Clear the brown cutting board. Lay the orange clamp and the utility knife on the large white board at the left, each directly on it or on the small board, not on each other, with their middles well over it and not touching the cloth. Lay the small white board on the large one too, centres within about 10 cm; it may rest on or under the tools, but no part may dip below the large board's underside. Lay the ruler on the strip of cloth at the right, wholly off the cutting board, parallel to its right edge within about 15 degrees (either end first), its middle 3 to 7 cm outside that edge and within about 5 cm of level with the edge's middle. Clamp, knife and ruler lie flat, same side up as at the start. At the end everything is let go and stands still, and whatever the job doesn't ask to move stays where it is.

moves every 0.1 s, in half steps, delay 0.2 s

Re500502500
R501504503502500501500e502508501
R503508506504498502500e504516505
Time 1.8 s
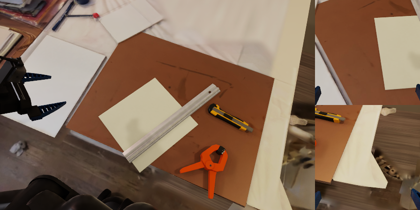C566 R600635212512561578599502483101e553628121 L429634322568557546558498418101e367633243

R503512511507496504500e508524506
R504514514509496505500e510532510
R506518519511496506500e513538514
R505522525512494507500e516544517
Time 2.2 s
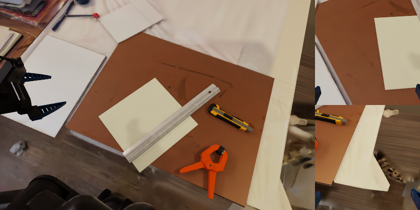C566 R600636214510559580599504485101e554632122 L429634322568557546558498418101e367633243

R501524532514492508500e520550522
R498526542514490508500e523554528
R495528552516486509500e528556536
R489528562516482509500e531558544
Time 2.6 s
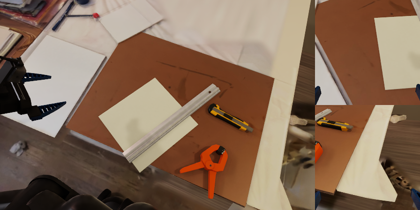C566 R601641220503553585599510490101e558641126 L429634322568557546558498418101e367633243

R482528572516482509500e533560552
R472526582516478509500e535560562
R464522592517474507500e537556570
R452518602516470504500e540552578
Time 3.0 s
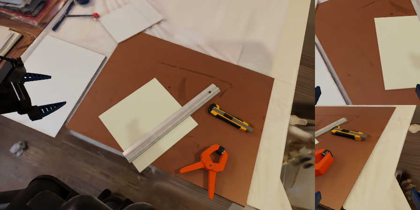C566 R598648233489543590599516504101e564652136 L429634322568557546558498418101e367633243

R440512608514468503500e541546588
R427506615513464500500e541540597
R413500616512460495500e541530606
R397494615511458492500e538522611
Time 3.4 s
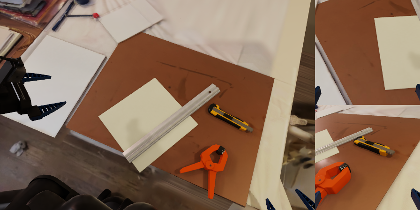C566 R588652254469534589595517526101e571662152 L429634322568557546558498418101e367633243

R384488610510456490500e533512615
R373486605510454485500e529500620
R363484594510454478500e525488622
R358486583507454474500e521476622
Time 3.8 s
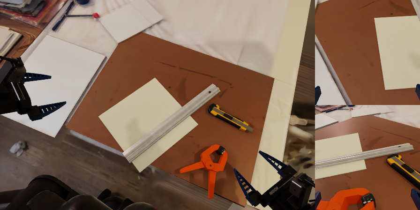C566 R566652276446531578584509554101e579666174 L429634322568557546558498418101e367633243

R354488569507452470500e514464621
R354494556508452464500e507454617
R359502542508454459500e501444612
R369510532508458456500e495436606
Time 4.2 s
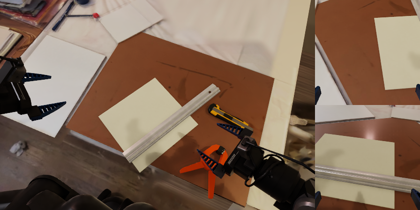C566 R538650292430540559561491579101e582660199 L429634322568557546558498418101e367633243

R383518523508460452500e488428598
R397526515510460448500e483422591
R415532511510464447500e477418581
R436538509510468444500e473416572
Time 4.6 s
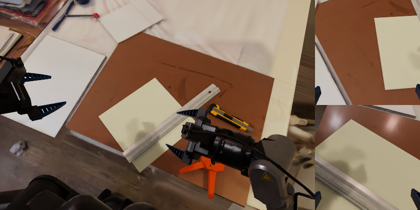C566 R512654299432560541529471591101e581647220 L429634322568557546558498418101e367633243

R456538510511470442500e469414563
R474538511512474443500e464414554
R492534514512478443500e464416542
R508528518513480446500e460418536
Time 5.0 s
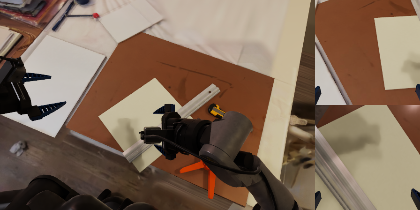C566 R501663301452582533494460591101e575630234 L429634322568557546558498418101e367633243

R522520523513482446500e461422527
R531514526514486449500e459426521
R538504527513488450500e460430515
R544496528513490455500e462438511
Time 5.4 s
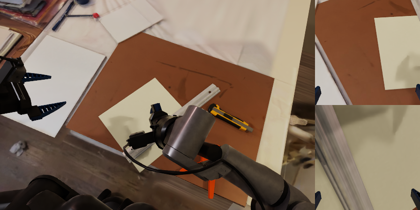C566 R503669305482592536466460585101e568614241 L429634322568557546558498418101e367633243

R546488529514492457500e465444506
R545486526511494463500e467450503
R540482524511496467500e470458502
R533480522510498473500e475466500
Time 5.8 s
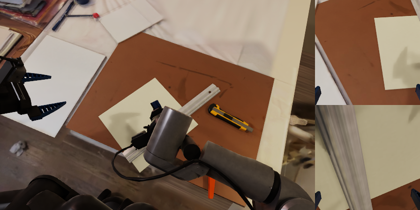C566 R513668310508589544448466579101e561602243 L429634322568557546558498418101e367633243

R525482516507498479500e479474500
R523486512504498484500e485480499
R512492507503498490500e492488498
R505496503e496496500
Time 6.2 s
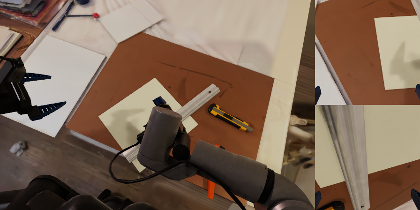C566 R519665314523584549442471576101e556596243 L429634322568557546558498418101e367633243

hold
hold
hold
hold
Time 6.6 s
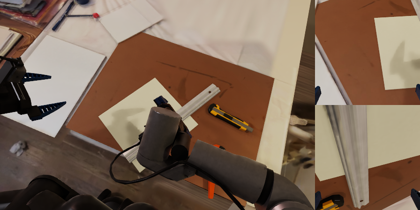C566 R520664315525583550440472575101e555595243 L429634322568557546558498418101e367633243

R503510504495500497471
R505522507487500495471
R506530506484500496484
R505524503488500496500
R505524503488500496500e477500508
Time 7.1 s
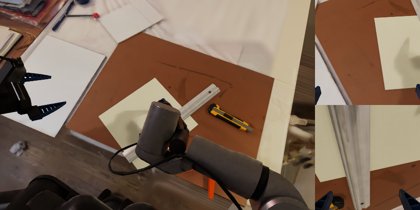C566 R521666316526585546439478576074e553596244 L429634322568557546558498418101e367633243

R506528506486500497500e472502510
R509524509487500495500
R505524507487500495500
R504524505487500495500
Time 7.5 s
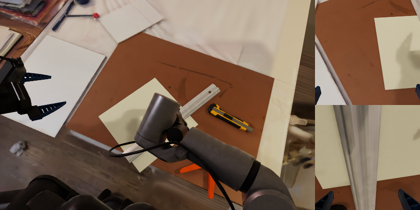C566 R522672317528588538438487578073e549597246 L429634322568557546558498418101e367633243

R502516501492502498500
R503514499494502499500
R503518499492500498500e481500506
R503520499490500497500e477500506
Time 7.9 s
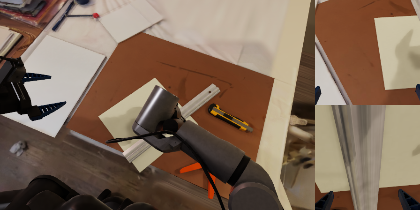C566 R523675318530590532438494578073e545600249 L429634322568557546558498418101e367633243

R504512505493500496500
R503510504
R500512500
R501514498
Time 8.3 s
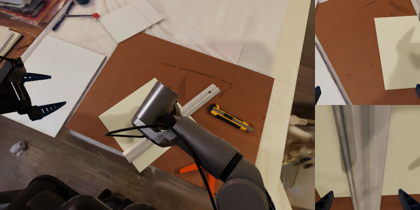C566 R524678318532591527438499578073e541601250 L429634322568557546558498418101e367633243

R500514500
R500512500
R500512500
R500512500
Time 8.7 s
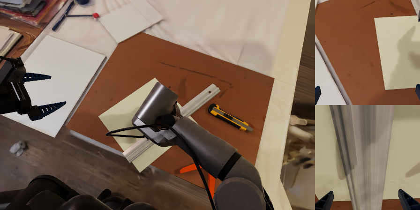C566 R524680318532591526438499578073e541602250 L429634322568557546558498418101e367633243

R500512500e493498501
R500512500e493496501
R502506501
R498506499
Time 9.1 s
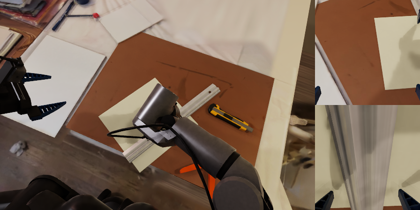C566 R524682318532591526438499578073e541602250 L429634322568557546558498418101e367633243

R498508499
R498510499
R498512499
R496512498
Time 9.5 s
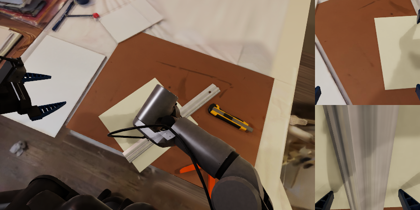C566 R524683319532591527438499579073e540602251 L429634322568557546558498418101e367633243

R499508497
R499508497
R499508497
R499508497
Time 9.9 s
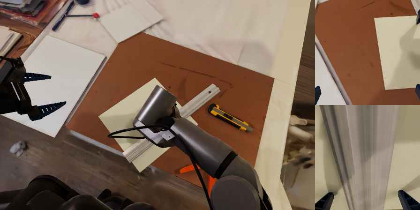C566 R524684319532591527438499578073e540602251 L429634322568557546558498418101e367633243

R499508497
R499508497
R499508497
R499508497
R499508497
R499508497
R499508497
R499508497
R499508497
R499508497497500501460
R499508497497500501460
R495508497497498501460
R495508497497498501460
R495508497499500502460
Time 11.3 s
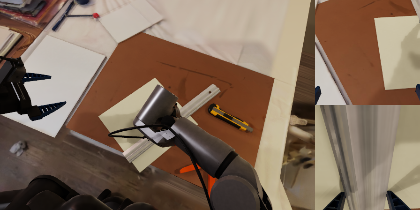C566 R525684319533591526438500579046e540602251 L429634322568557546558498418101e367633243

R496508495499500502460
R496496495
R496484495
R495472497
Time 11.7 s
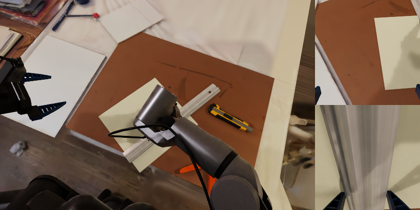C566 R525684319533591526438499578046e540602251 L429634322568557546558498418101e367633243

R496466503
R499472502
R499472502
R499470502
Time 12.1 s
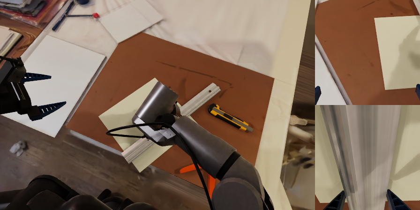C566 R524679318532591526438500578046e540600250 L429634322568557546558498418101e367633243

R498466504
R499472502
R499484502
R497494501
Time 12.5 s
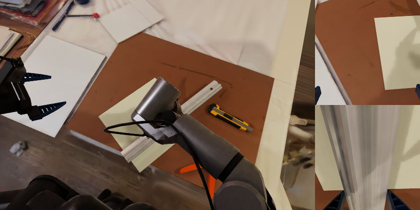C566 R524674318532591526438500578046e540598249 L429634322568557546558498418101e367633243

R497496501
hold
hold
hold
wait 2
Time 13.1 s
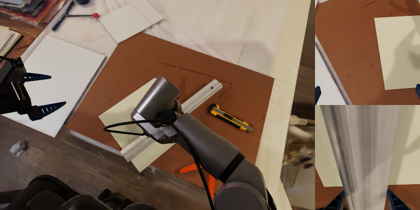C566 R524673318532591526438500578046e540597249 L429634322568557546558498418101e367633243

hold
R504500500e503500499
R516498504499496502490e514500496
R535496507498494504490e529500493
R552498510497492505490e542502489
R565500510496488507490e554502484
R579500509498488508490e564504478
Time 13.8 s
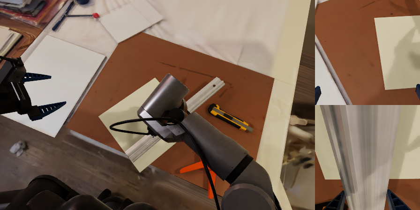C566 R528672320530592526434500576046e544597248 L429634322568557546558498418101e367633243

R595502505498488508490e571506473
R608504501498486508490e575508465
R618504495501486507490e579510458
R627506487502486505490e581512450
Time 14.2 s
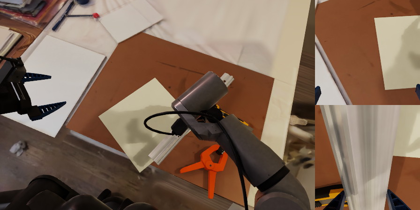C566 R545671322522594528426498567046e557598243 L429634322568557546558498418101e367633243

R632508478503484504490e577514446
R633510472504486502490e572514439
R632512462503488499490e565514437
R629514454503488499490e560514435
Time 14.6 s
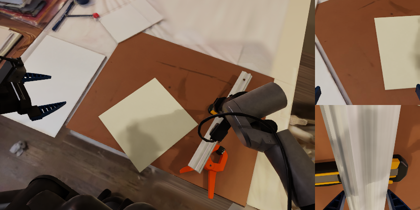C566 R571671319515594532417495556046e573600232 L429634322568557546558498418101e367633243

R623514448504488497490e552514433
R615514446505492496490e544512435
R602512446503492495490e537512440
R586512449503492495490e528510447
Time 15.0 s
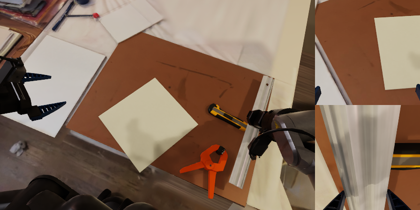C566 R597672310514592536411495546046e584602219 L429634322568557546558498418101e367633243

R568508457503496495490e522506455
R550508466500498496490e514504469
R529506479e508504481
R512504491e505502491
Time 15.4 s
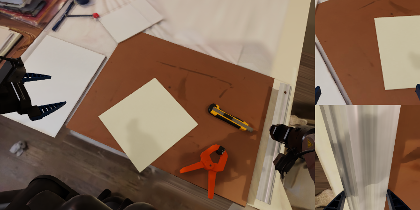C566 R613674301516591538409499541046e589603210 L429634322568557546558498418101e367633243

R504504497
hold
hold
hold
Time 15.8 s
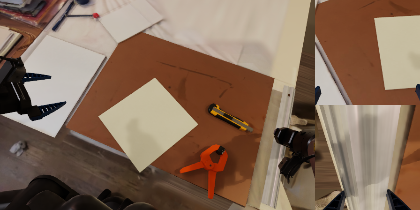C566 R616674299516591538409499541046e590604208 L429634322568557546558498418101e367633243

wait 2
R500508500
R500514500
R499514497
R499514497
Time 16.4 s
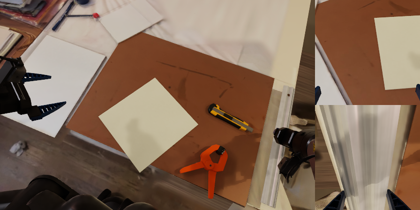C566 R616675299516591539409499541046e590604208 L429634322568557546558498418101e367633243

R501516498
R501518498
R499516497
R499516497
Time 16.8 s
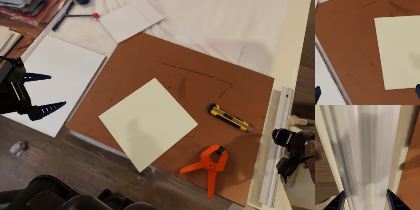C566 R616677299516591539409499541046e591605208 L429634322568557546558498418101e367633243

R498516499
R498514499
R498512499
R499512497
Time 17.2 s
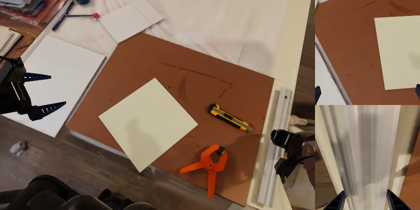C566 R616680299516591539409499541046e591606208 L429634322568557546558498418101e367633243

R499512497
R499512497
R500512500
R498514499500498500490
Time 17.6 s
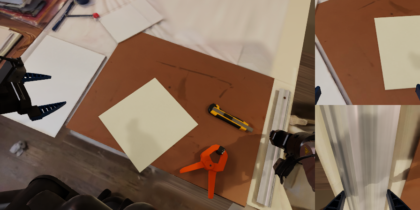C566 R615681299516591539409499541046e591607208 L429634322568557546558498418101e367633243

R499512497
R500512496
R501512498
R501512498
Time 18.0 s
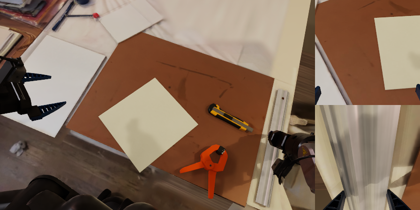C566 R615683300516591539408498540046e591607208 L429634322568557546558498418101e367633243

R499510497
R501506498
R501504498
R501504498
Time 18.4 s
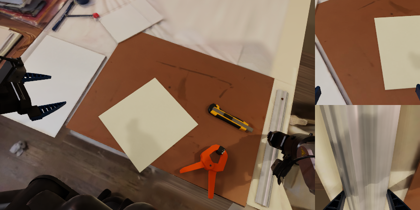C566 R615684299516591539408499540046e591608208 L429634322568557546558498418101e367633243

R501504498
R501504498
hold
R498502499498500499519
R498502499498500499519
R499502497500500500515
R500502496
R502502496
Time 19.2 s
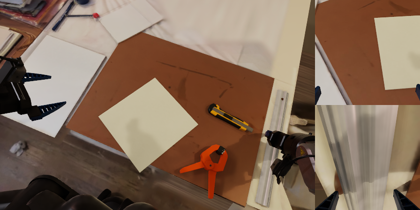C566 R615684300516591539408499540062e591608208 L429634322568557546558498418101e367633243

hold
hold
R499490497
R497478496
R499468497503500499500
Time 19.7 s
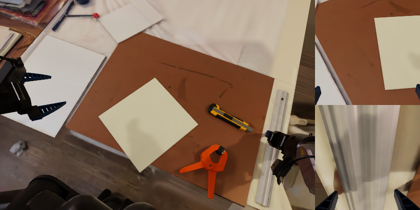C566 R615684299516591539408499540063e591608208 L429634322568557546558498418101e367633243

R497466501
R497468496506500497500
R496466495512500495500
R495468493512500495500
